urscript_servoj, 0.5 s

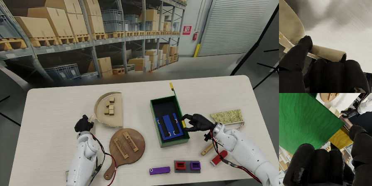R joints -34 -21 4 -85 17 -42 -9, 470 -197 257, -14 98 -13, -99 -14 0, 37, tips 8 -111 206, 13 -161 199, -3 -123 128, 10 -123 116, 29 -121 107. L joints 74 -56 -64 -76 20 32 8, 593 334 97, 63 -47 -61, 56 83 -6, 19, tips 4 131 217, -2 156 202, -14 122 126, 0 125 114, 14 123 106. Camera 61 51 1369, 49 -2 -87, -7 -100 -1
servoj([-0.5992, -0.3742, 0.0755, -1.4831, 0.2953, -0.7293, -0.1593]) # right
rq_move(154) # right
set_thumb([0.008, -0.111, 0.206]) # right
set_index([0.013, -0.161, 0.199]) # right
set_middle([-0.003, -0.123, 0.128]) # right
set_ring([0.010, -0.123, 0.116]) # right
set_little([0.029, -0.121, 0.107]) # right
servoj([1.2932, -0.9770, -1.1159, -1.3335, 0.3516, 0.5506, 0.1382]) # left
rq_move(203) # left
set_thumb([0.004, 0.131, 0.217]) # left
set_index([-0.002, 0.156, 0.202]) # left
set_middle([-0.014, 0.122, 0.126]) # left
set_ring([0.000, 0.125, 0.114]) # left
set_little([0.014, 0.123, 0.106]) # left

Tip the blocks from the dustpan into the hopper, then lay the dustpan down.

rq_move(255) # right
set_thumb([0.008, -0.112, 0.206]) # right
servoj([1.2917, -0.9845, -1.0572, -1.4310, 0.3796, 0.5121, 0.0945]) # left
rq_move(255) # left
set_thumb([0.004, 0.130, 0.218]) # left
